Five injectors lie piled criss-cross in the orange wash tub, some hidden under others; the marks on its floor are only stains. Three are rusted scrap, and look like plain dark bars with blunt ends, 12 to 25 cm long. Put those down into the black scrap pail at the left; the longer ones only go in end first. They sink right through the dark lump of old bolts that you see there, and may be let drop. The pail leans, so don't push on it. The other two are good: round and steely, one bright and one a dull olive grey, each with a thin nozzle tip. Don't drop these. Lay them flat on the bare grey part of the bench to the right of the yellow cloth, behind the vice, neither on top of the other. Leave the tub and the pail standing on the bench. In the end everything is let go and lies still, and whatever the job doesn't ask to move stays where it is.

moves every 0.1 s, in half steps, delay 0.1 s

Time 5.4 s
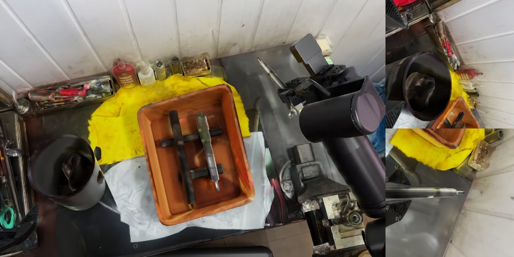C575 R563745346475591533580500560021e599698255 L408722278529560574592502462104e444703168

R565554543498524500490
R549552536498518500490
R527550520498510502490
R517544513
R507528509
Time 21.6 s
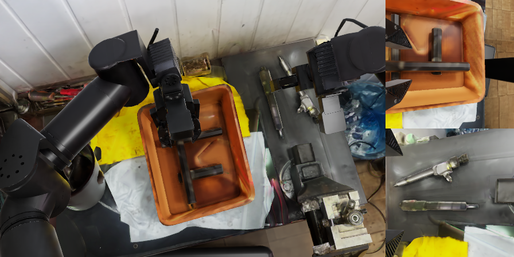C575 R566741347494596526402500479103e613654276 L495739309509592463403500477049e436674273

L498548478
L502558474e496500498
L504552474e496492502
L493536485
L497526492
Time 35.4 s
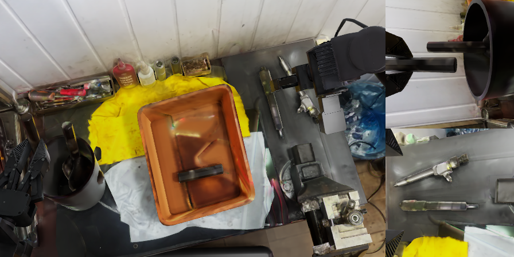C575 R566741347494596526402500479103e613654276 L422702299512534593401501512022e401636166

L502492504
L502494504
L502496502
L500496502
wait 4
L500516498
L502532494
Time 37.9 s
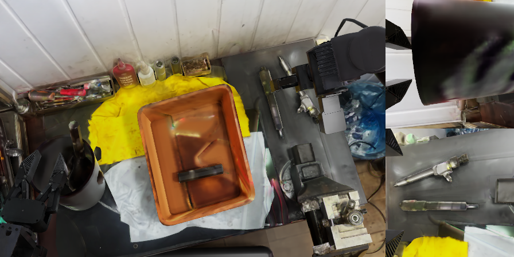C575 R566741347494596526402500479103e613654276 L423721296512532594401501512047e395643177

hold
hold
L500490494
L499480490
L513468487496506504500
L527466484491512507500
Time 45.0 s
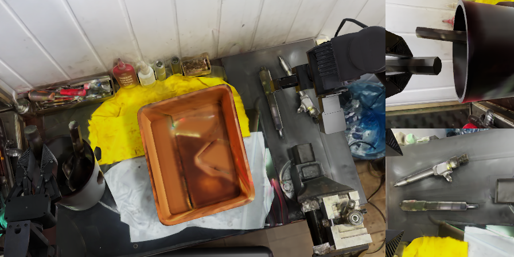C575 R566741347494596526402500479103e613654276 L422708296487535593401500486024e393633181

L502496502
hold
hold
L502516496
L504532494
L501560490498500500528
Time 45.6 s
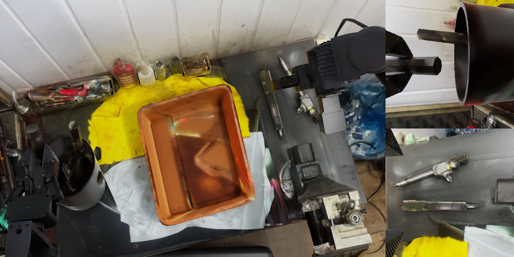C575 R566741347494596526402500479103e613654276 L422709296487534593401500486024e392634183

L501574490498500500528
L501566492496500500524
L500552494496500500511e489522543
L496528496e494510528
L499522492
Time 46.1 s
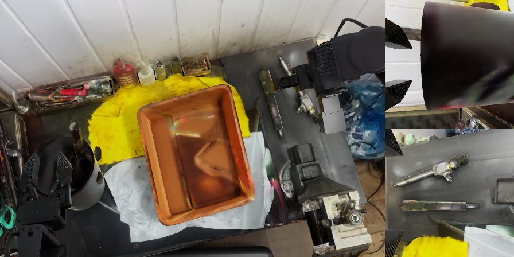C575 R566741347494596526402500479103e613654276 L423719296488532594401502486050e389641192

L494514494
L494510494
L494510494
L494510494
L494508496
L496506498
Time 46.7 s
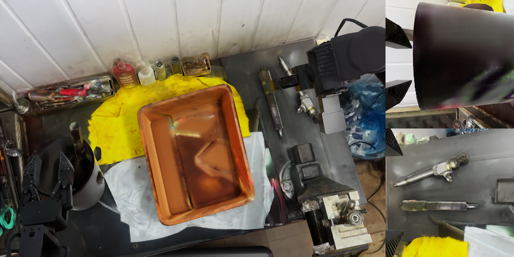C575 R566741347494596526402500479103e613654276 L423721296488533593401501487050e389641193

L498504498
hold
hold
L500490496
L501480492
L503456484
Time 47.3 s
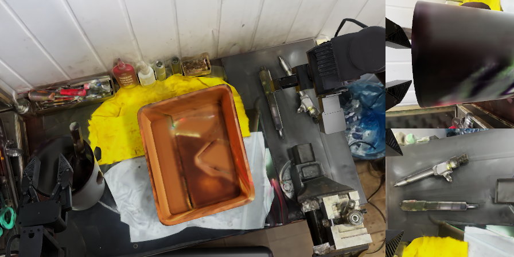C575 R566741347494596526402500479103e613654276 L423721295487534593401500486050e390640191

L504440476
L503434468500498500540
L501436462500498500540
L500454470500500500540e524442470
L500470478500500502527e515456489
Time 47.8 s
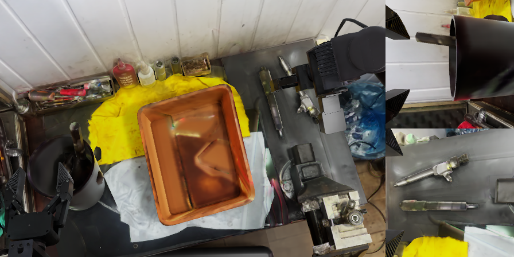C575 R566741347494596526402500479103e613654276 L424707288487534593401501486083e395629179

L505488488500500500515
L504494494500500500507
L502498500
hold
L502496502
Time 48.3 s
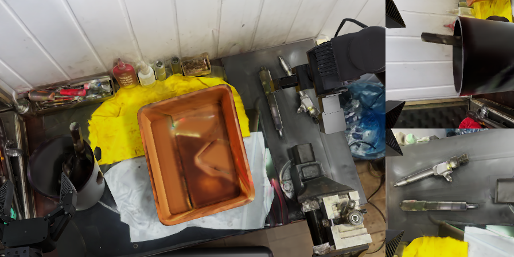C575 R566741347494596526402500479103e613654276 L424705286487534593401500486104e396624178

L502496500
hold
hold
hold
hold
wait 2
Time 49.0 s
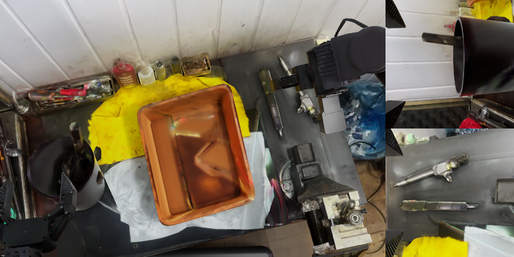C575 R566741347494596526402500479103e613654276 L424705286487534593401500486104e396624178

hold
hold
hold
hold
hold
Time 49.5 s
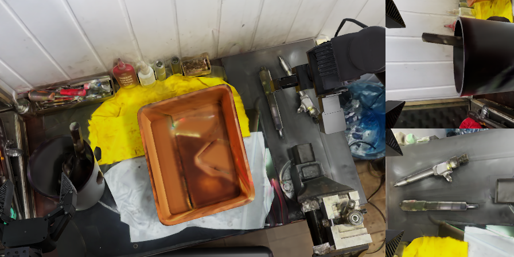C575 R566741347494596526402500479103e613654276 L424705286487534593401500486104e396624178

hold
hold
hold
hold
hold
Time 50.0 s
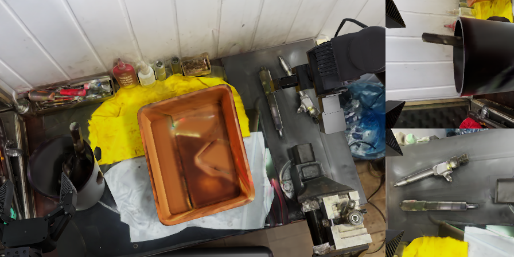C575 R566741347494596526402500479103e613654276 L424705286487534593401500486104e396624178

done
